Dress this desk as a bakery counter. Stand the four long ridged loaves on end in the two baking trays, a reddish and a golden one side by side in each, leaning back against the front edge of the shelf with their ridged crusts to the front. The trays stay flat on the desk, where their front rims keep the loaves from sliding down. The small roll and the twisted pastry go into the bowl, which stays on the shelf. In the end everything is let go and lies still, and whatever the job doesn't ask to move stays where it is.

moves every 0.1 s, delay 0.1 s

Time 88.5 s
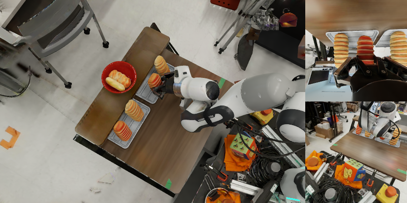C572 R500775361440572536447499415053e604660297

R495500502
R496501501
R498501501
hold
hold
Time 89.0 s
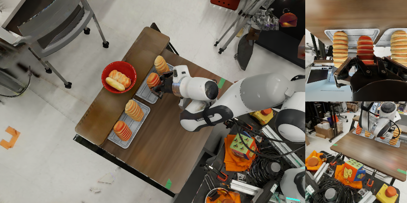C572 R499775361440571536449500414053e603661297

hold
hold
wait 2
R499507501
R496513502
R495518503
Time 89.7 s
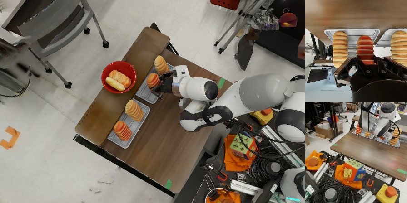C572 R499776361440571536449501414053e603662297

R494517503
R494516504
R494513504499500501490
R494511504
R495510504
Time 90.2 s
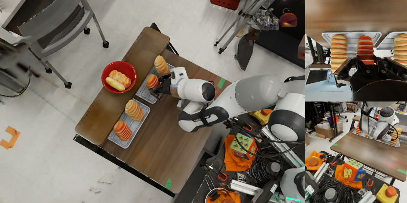C572 R497782362440571536449501414053e601666298

R496507503
R496507503
R496508502
R497506502
R497504501
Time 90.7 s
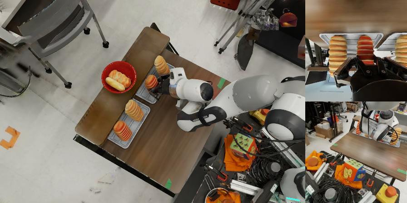C572 R496784363440571536449501414053e600669299

R498502501
R498501501
hold
hold
hold
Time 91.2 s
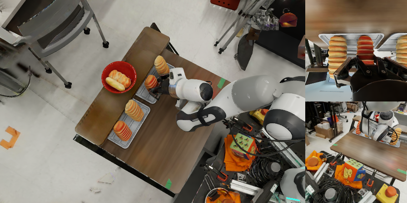C572 R496785363440571536449501414053e600670300

R499501499499500501525
R500500499499500501525
R501499499499500501525
R501499500499500501518
R502499500499500501509
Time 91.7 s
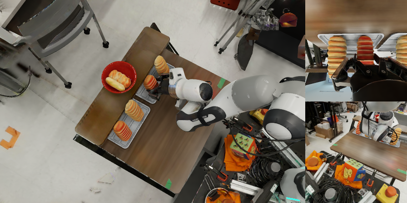C572 R496785363439571536449500414077e600670300

R502499499
R517488490
R533477481499500499500
R547465472496500493510
R557454465492500487510
